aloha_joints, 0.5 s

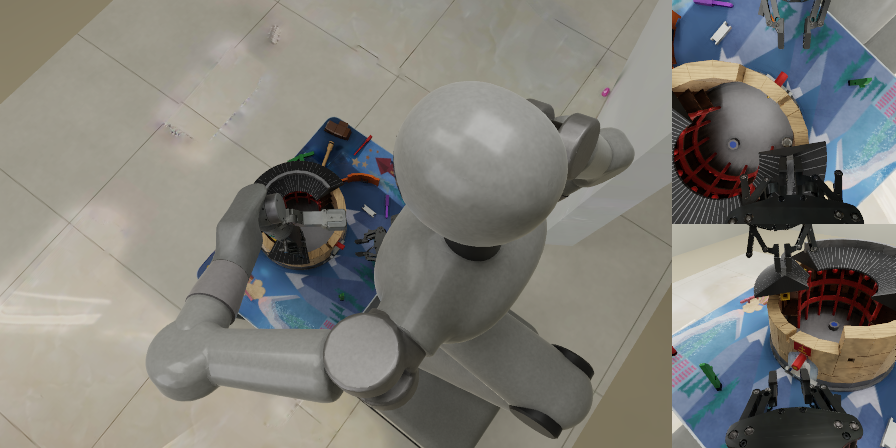R joints -23 32 -53 -80 8 -31 -15, 191 -34 95, 71 62 -34, 66 -75 0, 25. L joints -69 29 108 -90 -3 11 -57, 305 62 159, -18 -18 -97, -70 71 0, 7. Camera 14 285 1431, 19 -23 -95, -78 -63 0
[-1.204, 0.497, 1.893, -1.568, -0.054, 0.194, -0.991, 0.10, -0.404, 0.564, -0.931, -1.401, 0.136, -0.535, -0.263, 0.35]

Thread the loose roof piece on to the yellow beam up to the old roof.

[-1.213, 0.491, 1.900, -1.544, -0.043, 0.130, -1.005, 0.03, -0.404, 0.564, -0.931, -1.401, 0.136, -0.535, -0.263, 0.35]
